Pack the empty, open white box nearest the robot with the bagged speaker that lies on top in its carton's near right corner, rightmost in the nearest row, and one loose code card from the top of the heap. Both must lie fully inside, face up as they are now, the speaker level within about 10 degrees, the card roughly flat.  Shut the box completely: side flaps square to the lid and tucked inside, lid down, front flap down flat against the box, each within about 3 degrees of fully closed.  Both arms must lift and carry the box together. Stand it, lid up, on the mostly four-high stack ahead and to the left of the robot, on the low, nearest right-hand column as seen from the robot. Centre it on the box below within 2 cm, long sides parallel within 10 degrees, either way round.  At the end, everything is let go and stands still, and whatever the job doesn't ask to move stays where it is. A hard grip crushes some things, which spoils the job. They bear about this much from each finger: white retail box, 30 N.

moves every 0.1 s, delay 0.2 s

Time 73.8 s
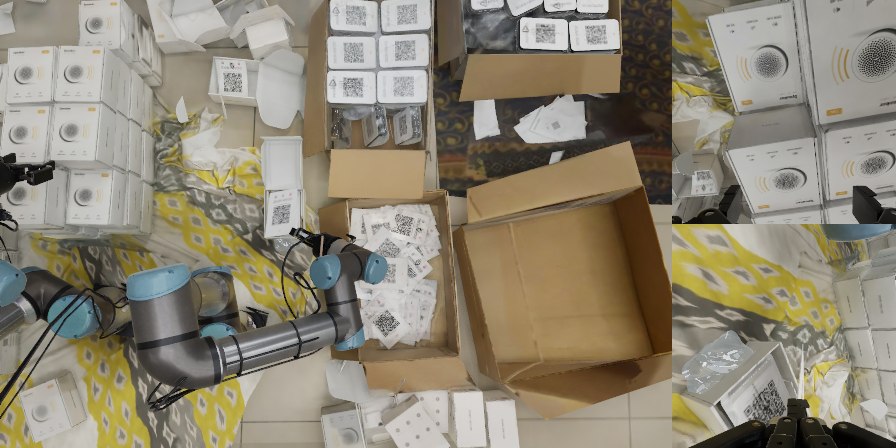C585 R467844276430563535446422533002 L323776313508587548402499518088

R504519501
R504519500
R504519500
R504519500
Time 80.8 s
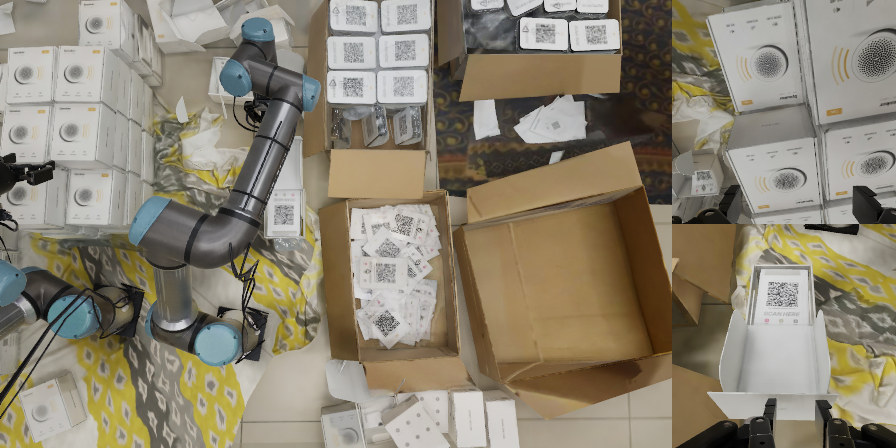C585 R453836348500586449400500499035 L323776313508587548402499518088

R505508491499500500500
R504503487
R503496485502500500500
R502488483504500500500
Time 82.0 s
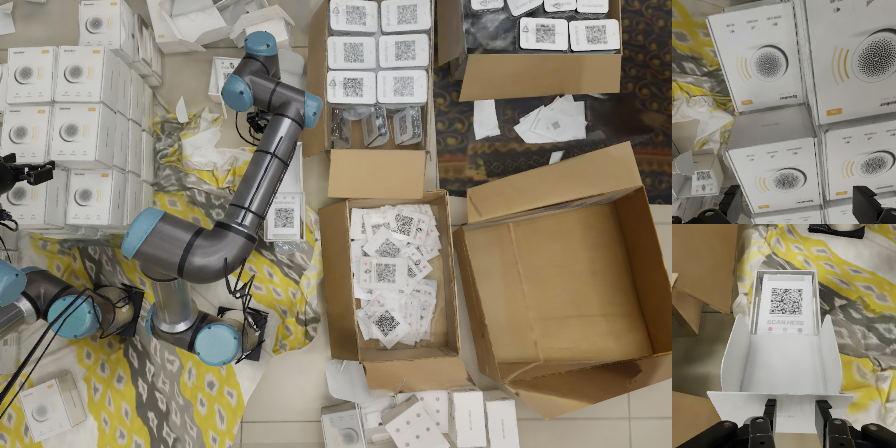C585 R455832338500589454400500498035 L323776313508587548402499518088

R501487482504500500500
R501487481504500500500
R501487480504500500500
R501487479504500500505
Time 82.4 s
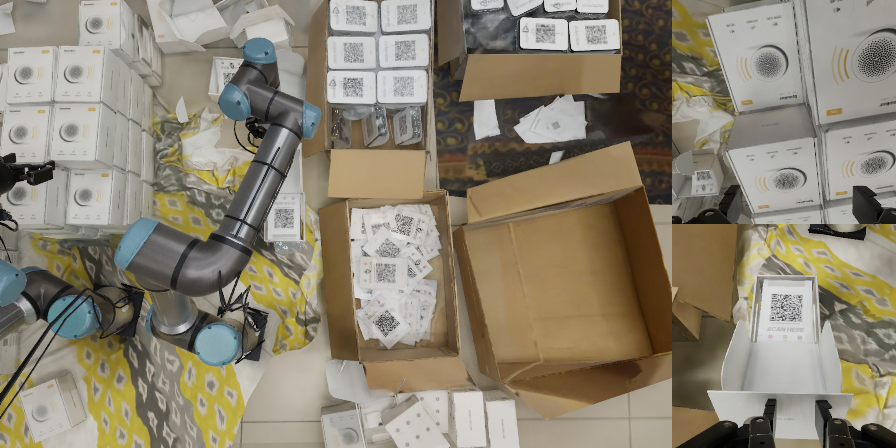C585 R455829334500590457400500498035 L323776313508587548402499518088

R501488478505500500505
R501489477505501500505
R501490478505501500505
R501491478504501500507
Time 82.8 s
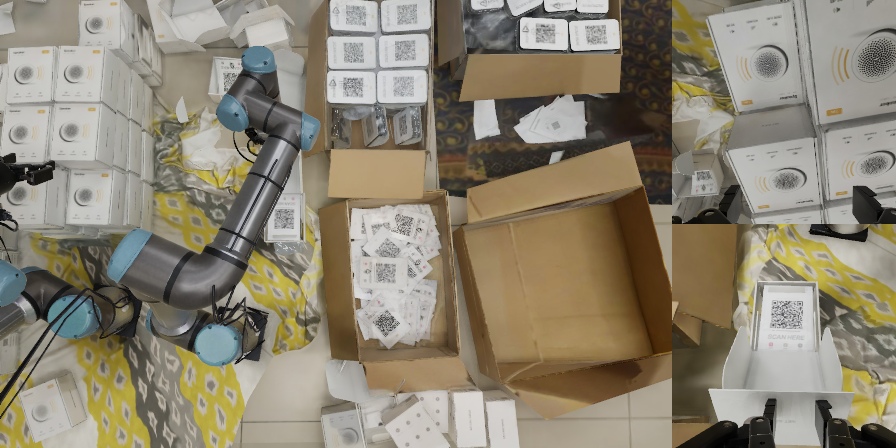C585 R455827330500591460400500498037 L323776313508587548402499518088

R501492477504500500500
R500492476504500500500
R500493476505500500500
R501494479504500500500
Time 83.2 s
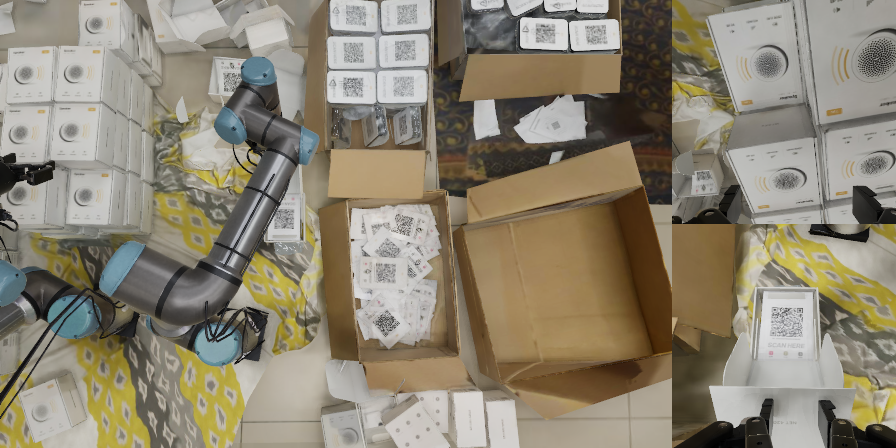C585 R456825324500593463400500499042 L323776313508587548402499518088

R501495479504500500500
R501496478504500500500
R501497477504500500500
R501497476505500500500
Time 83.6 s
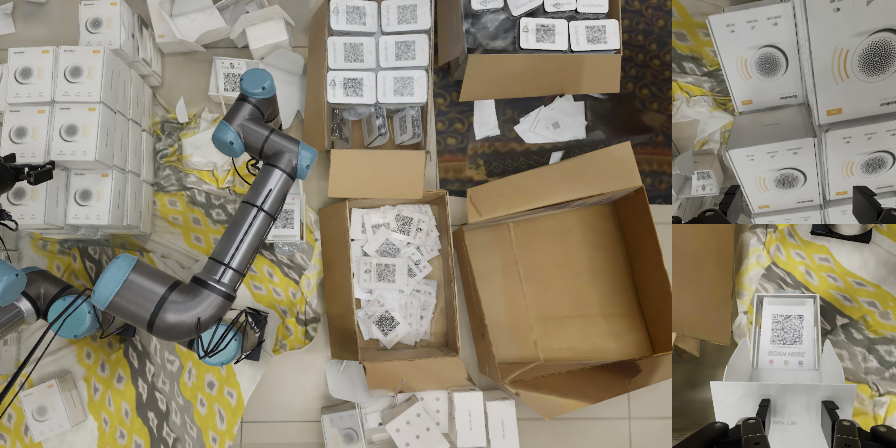C585 R456823319500594466400500498045 L323776313508587548402499518088

R501498479504500500500
R501499478504500500508
R500500478504500500508
R500501476504500500508
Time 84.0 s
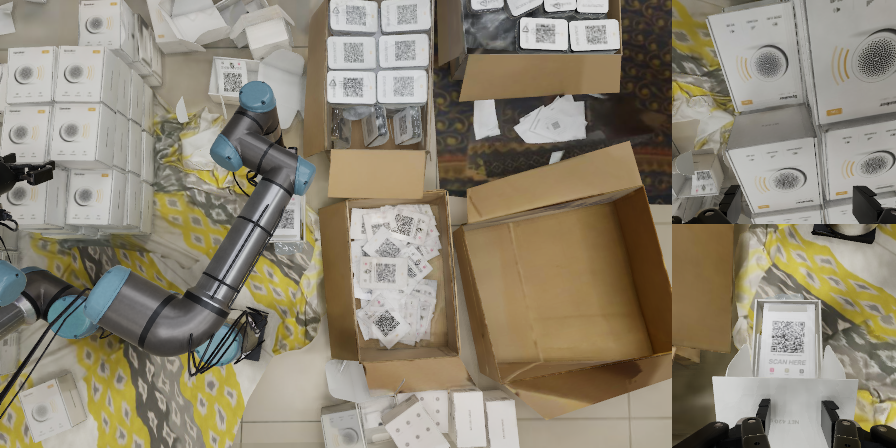C585 R456823314500596470400500498045 L323776313508587548402499518088

R500502475504500500508
R500501478504500500500
R501502478504500500505
R501503478504501500505
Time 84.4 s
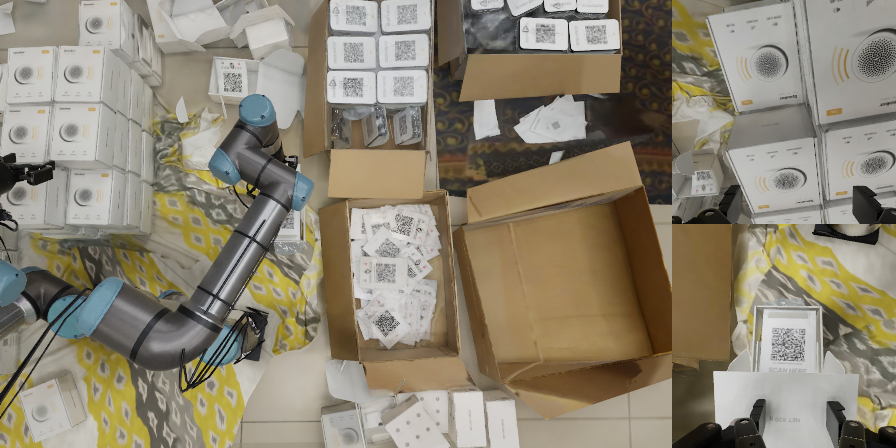C585 R457823309500596473400500498053 L323776313508587548402499518088

R501504477505501500505
R501504476505501500505
R501504478504500500500
R501505478504500500500
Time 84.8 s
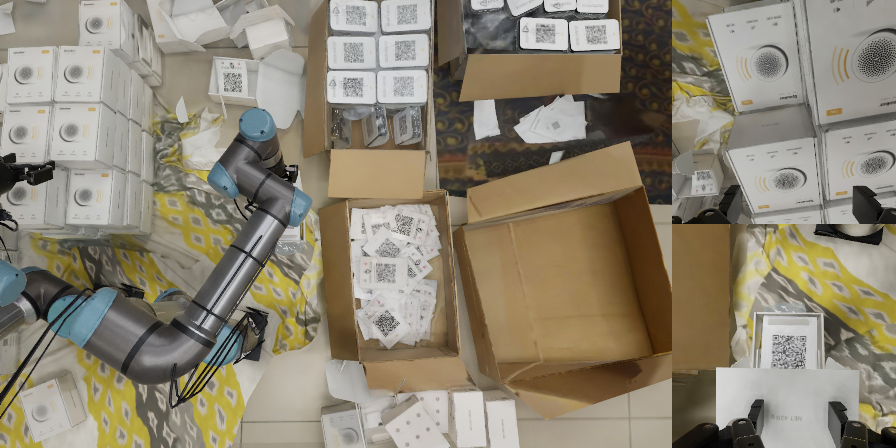C585 R457823304500597477400500499058 L323776313508587548402499518088

R501506478504500500500
R501507477504500500500
R501508476505500500500
R501508480504500500500
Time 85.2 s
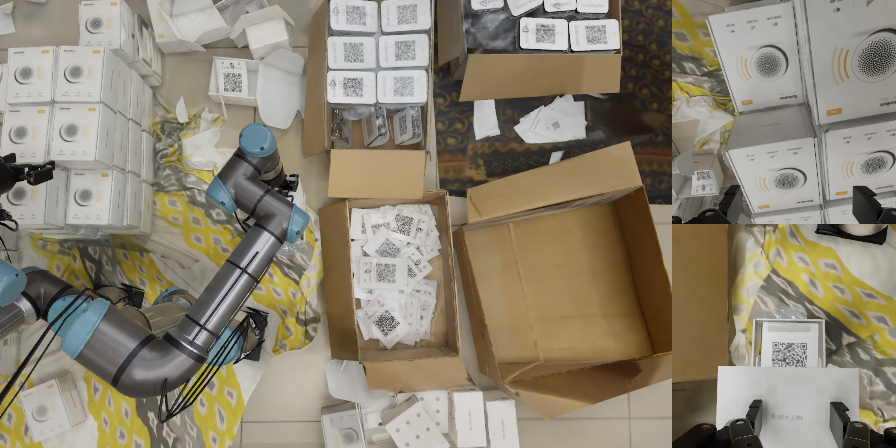C585 R457824299500598481400500499058 L323776313508587548402499518088

R501509480504500500508
R501509480504500500508
R501510479504500500508
R501509480504500500508
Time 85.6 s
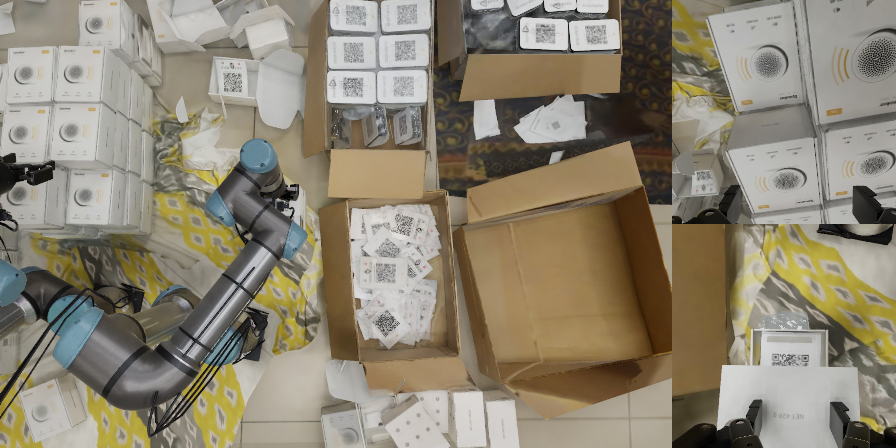C585 R458826294500599484400500498058 L323776313508587548402499518088

R501510480504500500507
R500511481505500500500
R500512480505500500500
R500513480505500500500
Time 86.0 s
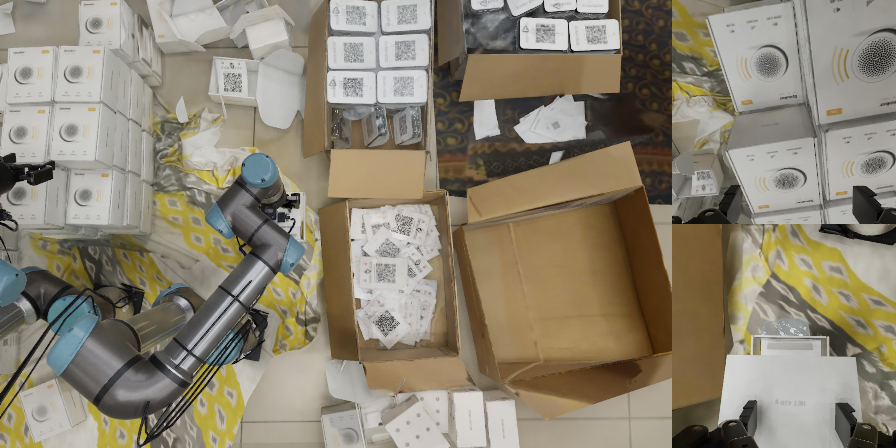C585 R458829289500599487400500498066 L323776313508587548402499518088

R500510484504500500500
R501511485504500500500
R501512485504500500500
R501514484504500500500
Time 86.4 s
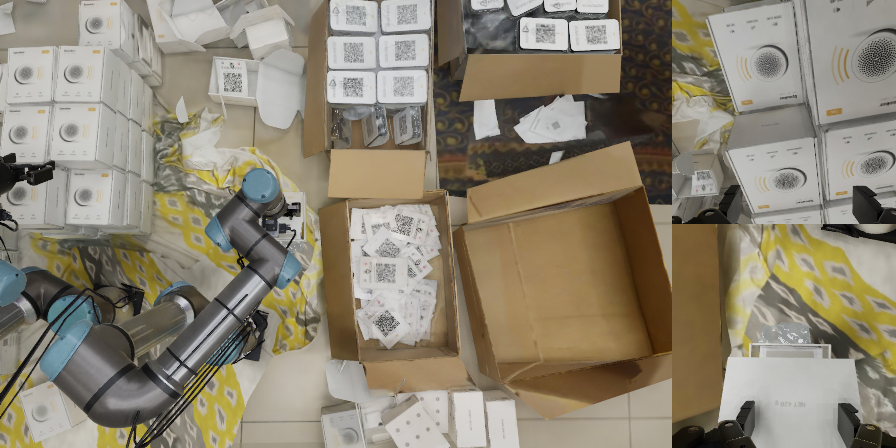C585 R458831285500600491400500498069 L323776313508587548402499518088

R501515483504501500500
R500514485504501500500
R500515485504500500509
R500516486504500500509
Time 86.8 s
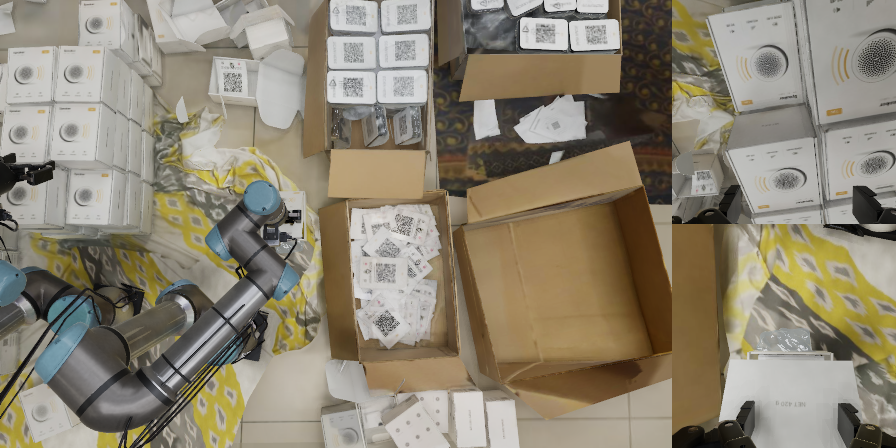C585 R459835281500600494400500498069 L323776313508587548402499518088

R501517486505500500509
R501518485505500500509
R501516487504500500500
R500517487504500500500
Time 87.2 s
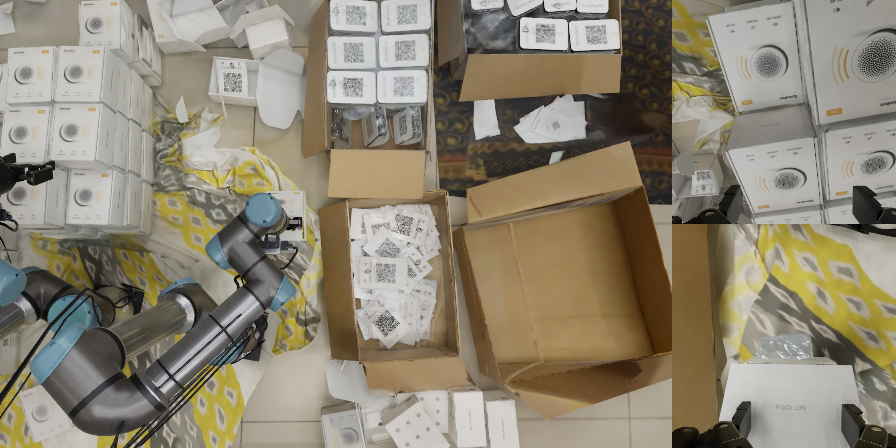C585 R459839277500600498400500498078 L323776313508587548402499518088

R500518488504500500500
R500519488505500500500
R500520488505500500500
R500517490504500500500
